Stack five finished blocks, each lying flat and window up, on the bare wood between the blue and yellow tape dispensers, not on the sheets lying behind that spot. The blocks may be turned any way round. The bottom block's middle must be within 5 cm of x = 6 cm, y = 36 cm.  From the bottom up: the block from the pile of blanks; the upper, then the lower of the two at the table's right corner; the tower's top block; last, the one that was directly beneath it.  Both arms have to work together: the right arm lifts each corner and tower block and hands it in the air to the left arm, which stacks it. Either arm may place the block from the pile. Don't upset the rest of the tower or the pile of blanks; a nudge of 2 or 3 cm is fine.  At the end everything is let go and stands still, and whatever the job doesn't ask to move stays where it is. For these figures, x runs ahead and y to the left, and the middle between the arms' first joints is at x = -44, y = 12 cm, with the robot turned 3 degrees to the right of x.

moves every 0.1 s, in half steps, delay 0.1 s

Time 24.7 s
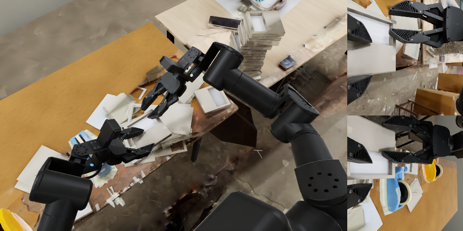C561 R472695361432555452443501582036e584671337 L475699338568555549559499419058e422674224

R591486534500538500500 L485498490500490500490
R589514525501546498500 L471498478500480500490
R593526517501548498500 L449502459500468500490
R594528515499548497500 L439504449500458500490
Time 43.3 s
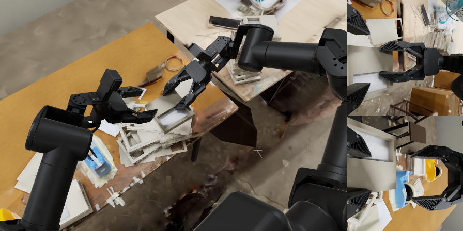C561 R490688366431555454444500583060e596621342 L479676359570554547556500417083e427655248

L528544511
L534550514498498499500
L527546513
L519534508
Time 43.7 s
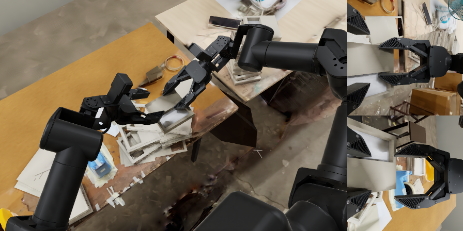C561 R490688366431555454444500583060e596621342 L484683362569554547556500417083e430659249

L506518506500500500460
L502508501500500500460
L500502500500500500460
L501502498500500500460
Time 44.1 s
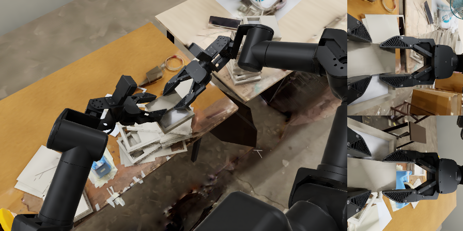C561 R490688366431555454444500583060e596621342 L485686363569555547556500417059e431660250

L501502498500500500460
L501502498498500499460
hold
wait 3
R500500500499500502524
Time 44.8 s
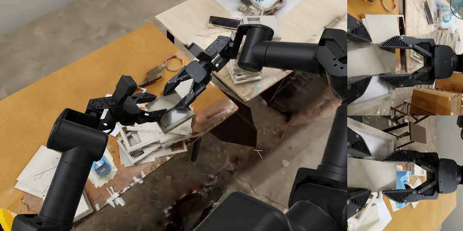C561 R490688366431555454444500583060e596621342 L485686363569555547556500417059e431660250

R500500500500500500524
R501500503500500500521
R503502499498500499509
R501504498
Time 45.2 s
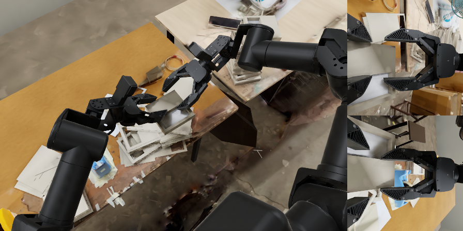C561 R490687367430555454445500583082e595621342 L486687362570555546556499417059e431660250

R501504498
hold
hold
R514480508
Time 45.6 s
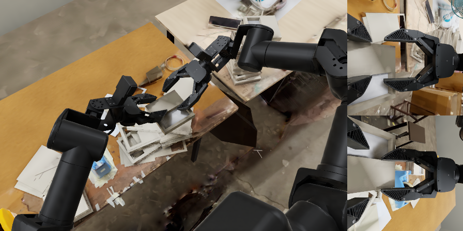C561 R490688366430555453445500583083e595622342 L486687362570555546556499417059e431660250

R525460516
R551442537502516501500
R574438547502532501500
R583450545501544503500 L482502483502490501490
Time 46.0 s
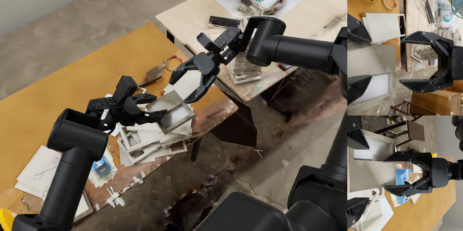C561 R498680371428556459451501587083e604622338 L486687363570555546556499417059e431661249

R577462538501548503500 L464506467502482501490
R576466532500548504500 L437514441498472499490
R572460535503550506500 L425516425498464499490
R568456535504550509500 L416516416500460500490
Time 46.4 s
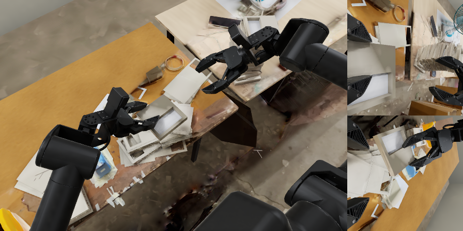C561 R516677381420558487486502599083e626636325 L476688355560555558569500428059e425665238

R568452535504550509500 L416516411500458500490
R576464537502550505500 L413518409498458499490
R578470536503550504500 L413518409498458499490
R580474537502550501500 L412520411498456499490
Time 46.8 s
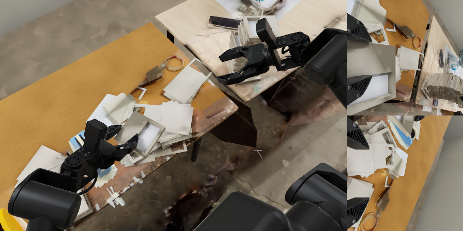C561 R532670389419556519524500597083e631658316 L458690338539555574589500453059e420674216

R579474538502550501500 L413520409498458499490
R579472543504550502500 L411520408500458500490
R577474546504550502500 L410522410499456502490e527522396
R576474553503550504500e480518512 L413522409498456499490e533518402
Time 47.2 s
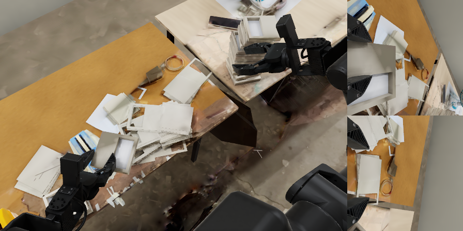C561 R550667398433556549559499581083e630666313 L439693321513554583599500484059e423679194

R576476557503550504500e489504512 L414522408498458499490
R586486565501550503500 L411524408498456499490
R582488567501550503500 L413526409498456499490
R579496572499550502500 L415536413498458499490
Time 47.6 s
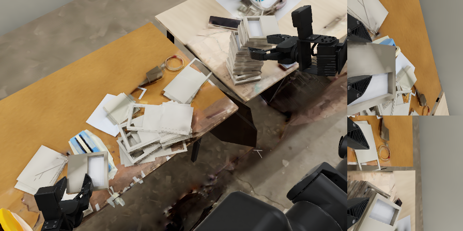C561 R568663411456554572585499553083e626668316 L419696303486554583599500517059e430681175

R577500576499548502500e522462498 L418546417496458498490
R577504580497548501500e525452500 L432568433496464498490
R580516580495548497500 L443582451498470499490
R559516564496536498500 L471580470499480497490
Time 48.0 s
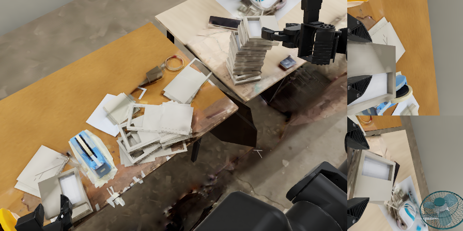C561 R583661426481553582597500523083e628663317 L403704289464554576591501542059e440685165

R540510547498526499500 L489570487499490497490
R521504525500514500500 L504540497
R503504506 L505518498
L504502502
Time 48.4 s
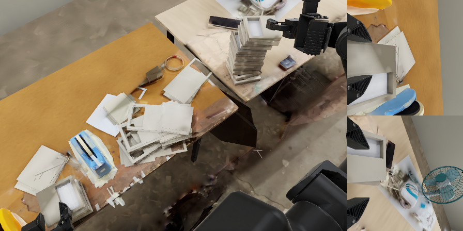C561 R592663436498554584600500502083e628658320 L398717285457555572586501551059e447689162

L504502500
L504502500
L504502500
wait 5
R491516504 L500512500
R483534507500498500500 L499526502
R477556513 L498530499
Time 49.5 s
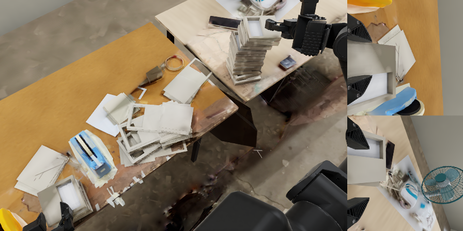C561 R591665437498554584600500502083e627659320 L399718286457554572586501551059e448689162

R478566520 L499528497
R488558518 L498516499498500499525
R499544518 L498508499498500499525
R503522511498500499460 L498500499500498500522
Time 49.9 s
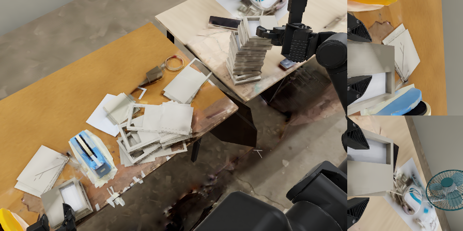C561 R587676440497554584600500503083e626662320 L399722286458555572586500550068e449689161

R503510504498500499460 L498502499500498500509
R504498502501500498460
R502500501500500500460
R503500499500500500460
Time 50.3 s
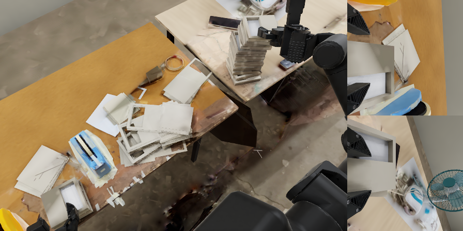C561 R587678441497554584600500504060e626662320 L399722286457555572586500551083e449689161

R503500499500500500460
L503478490
L510456482
R500480500 L520424477499504502500
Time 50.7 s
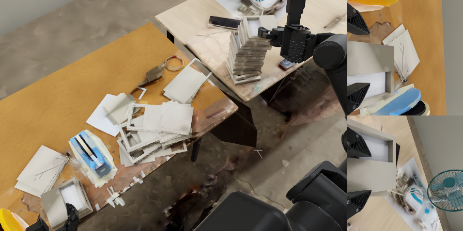C561 R588678441497554584600500504060e626661320 L400720285458555572586500551083e448689161

R500460500 L529404475499508502500
R480436487501488498490 L546408516500522504500
R458426473502476501490 L566428554500536504500
R434456455504462502490 L578448579501546503500
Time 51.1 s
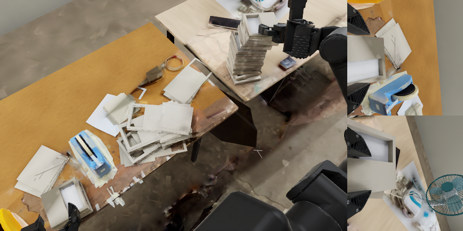C561 R586672440494556583600499507060e627658321 L407705283464556575590499544083e445685160

R420494443503452499490 L579462589501548503500
R416520436500450500490 L577468589501548503500
R416518436500450500490 L578468590501548503500
R417520435500450500490 L577468589499548502500
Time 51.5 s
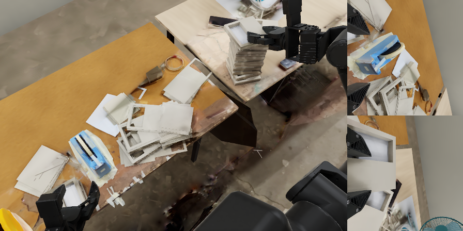C561 R567669427463555575590500544060e628660318 L427696303495555583600499506083e428678174

R417522435500450500490 L577466592501548503500
R417522435501450498490 L579462593502546501500
R417522435501450498490 L583464591500548500500
R415524434501450498490 L582464592502548501500
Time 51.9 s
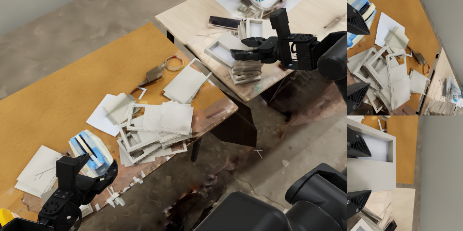C561 R549673413437554556567500575060e631661315 L444690322525555580596499471083e420675197

R415528434501450498490 L580468591502548501500
R414532433499448497490 L582468592500548500500
R415532434499448497490 L580470591499546502500
R419532435499450497490 L578470588501544503500
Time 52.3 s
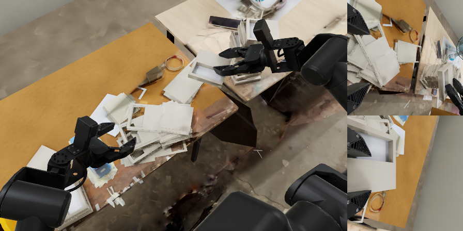C561 R531677399421554529534499594060e632655316 L461684340552554566579499439083e419668221

R419532435498450499490 L572472585501542503500
R419530435499450497490 L554480568499534502500
R421530436499450497490 L542484552499526502500
R422534437500450496490 L517492527500512500500
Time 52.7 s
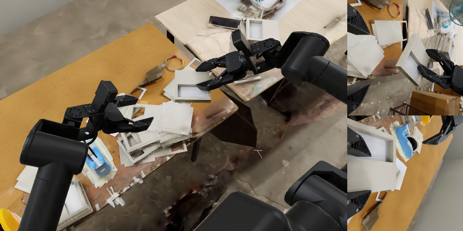C561 R515681386415553501501500600060e629644323 L475679354568554550560499420083e424659241

R430546439500450491490 L504498509
R429552434499450490490e375436562 L495502502
R425544437498452495490
R438532450499460497490
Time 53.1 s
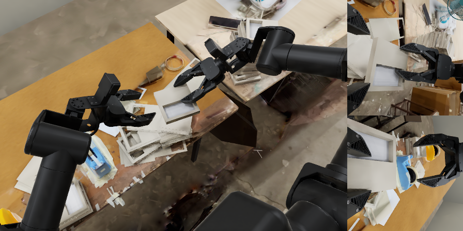C561 R496686371423554467460499592060e606619337 L477678358570554546555500417083e426657246

R450524462499470497490
R474514481500486500490
R489504494
hold
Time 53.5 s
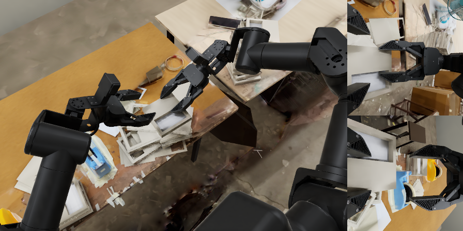C561 R488690364430555453444500583060e592619342 L477678358570554546555500417083e426657246

hold
R499498502
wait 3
L508514502
L517528507500498500500
L527546513
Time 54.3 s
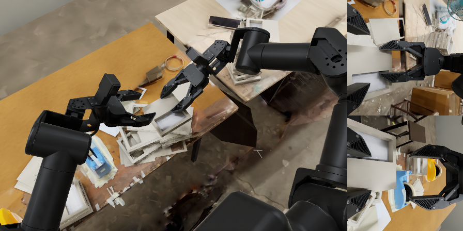C561 R488690365430555454445500583060e592620342 L477679358570554547556500417083e427658246

L537552516
L529546514
L522534510
L512516507500500500460
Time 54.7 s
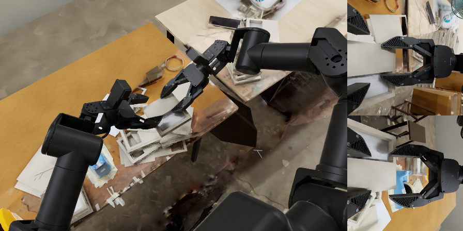C561 R488690365430554454445500583060e592620342 L482688361570554547556499417083e430662248

L508504502500500500460
L504500502500500500460
L504500500500500500460
L504498500500500500460
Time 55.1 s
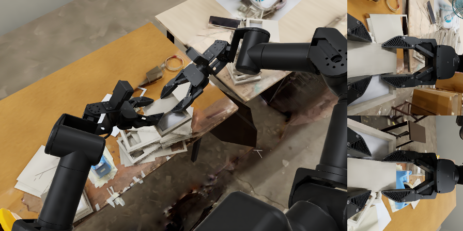C561 R488690365430555454445500583060e592620342 L483690361569555547556500417059e430662248

L504498502500500500460
L502500501
L502498501
L502498501
hold
R499498502500500500524
R499498502500500500524
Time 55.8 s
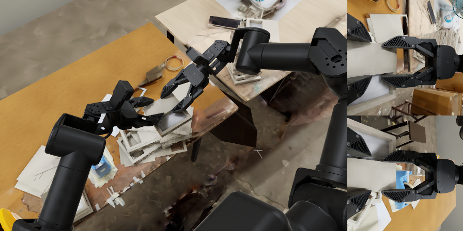C561 R488690365430555454445500583060e592620342 L483690361569555547556499417059e430663248

R500500500500500500522
R501502498499500497509
hold
hold
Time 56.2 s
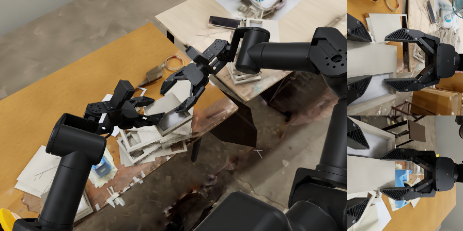C561 R488690365430555454445500584083e592619342 L484690361569555547556499417059e431663249

R502502496
hold
R512486507
R524468515
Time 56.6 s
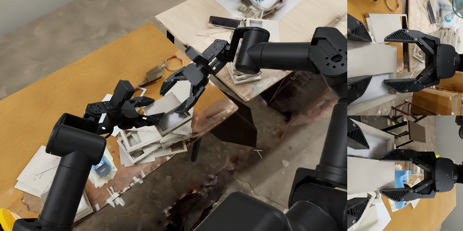C561 R488690365431555453445501583083e593619342 L484690361569555547556499417059e431663249

R544448533
R561438547
R572452560 L483502482500490500490
R579468564 L463504464500480500490
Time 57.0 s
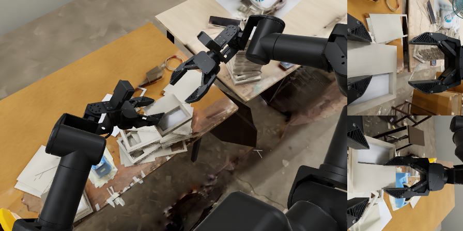C561 R496681369431555452444502583083e598617340 L483690361569555547556499417059e431663248

R567484552 L436510438500468500490
R549490540 L424512422500462500490
R523496520 L415512413500458500490
R509498509 L414512410500454500490
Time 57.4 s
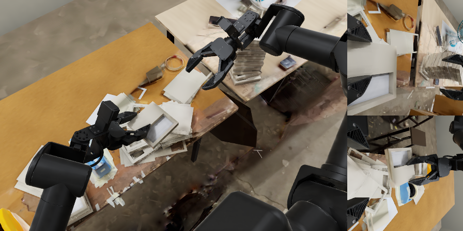C561 R510676379431555453444501583083e601619339 L468691348554555564576500435059e422669229

L411512408500454500490
L411514408500456500490
L408514409500454500490
L409516407498454499490e524536397
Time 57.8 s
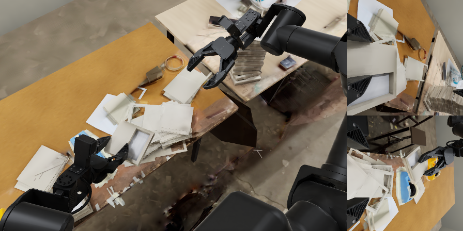C561 R511676380431555453445501583083e602619339 L449693330530555578594500465059e421677205

L409516407498454499490e531530401
L408514409500454500490
L407516406500452500490
L407516406498452499490
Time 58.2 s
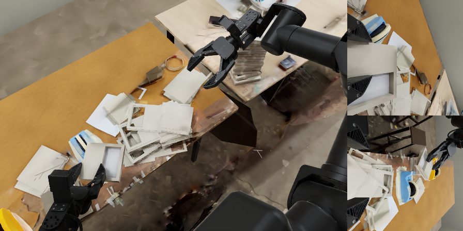C561 R511676380430555454445501583083e602619339 L430695312501555584600500499059e427682185

L407522406498454499490
L406524410500452500490
L413544417498454499490
L419560427499458497490
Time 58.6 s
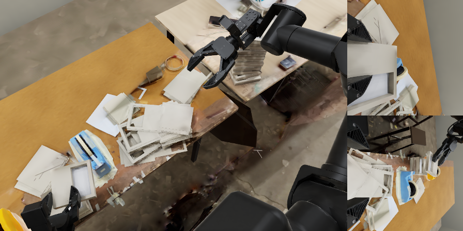C561 R511676380430555454445501583083e602619339 L412698295476555580596500529059e435684170

L443570453499468497490
L468572476499480497490
L491560491499492497490
L502548496
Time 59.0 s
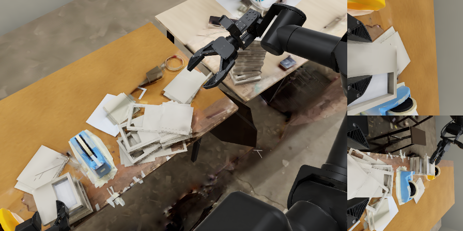C561 R511676380430555454445501583083e602619339 L399711285457555572586500551059e446690164

L503534499
L503528499
L503516499500498500525
L503508499500498500525
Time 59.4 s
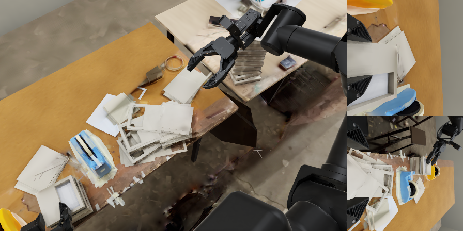C561 R511676380430555454445501583083e602619339 L398717285457555572586500551060e449690163

L503504499500500500522
L503504499498500499509
L503504499
hold
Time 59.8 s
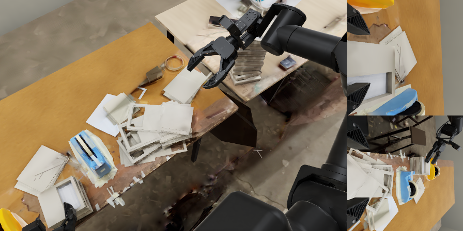C561 R511676380430555454445501583083e602619339 L399718285457555571586500552083e449691163

hold
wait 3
L507482490
L513464480
L520440459
